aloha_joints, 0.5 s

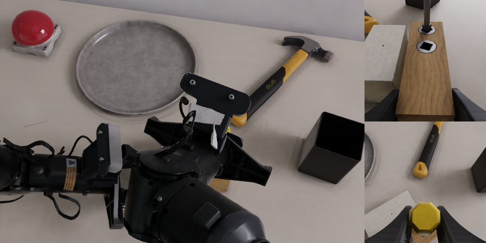R joints 50 106 -74 -51 60 98, 345 -59 170, 67 -20 -71, -28 -96 1, 24. L joints -19 122 -39 60 -55 -15, 313 41 43, 30 -82 -48, -94 -34 1, 48. Camera 92 -52 632, 50 9 -86, 19 -98 0
[-0.328, 2.127, -0.684, 1.048, -0.960, -0.266, 0.49, 0.868, 1.853, -1.300, -0.888, 1.041, 1.710, 0.24]

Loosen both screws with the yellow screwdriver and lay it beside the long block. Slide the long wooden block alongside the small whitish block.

[-0.328, 2.127, -0.684, 1.048, -0.960, -0.266, 0.05, 0.591, 1.601, -0.973, -0.523, 0.329, 0.661, 0.00]
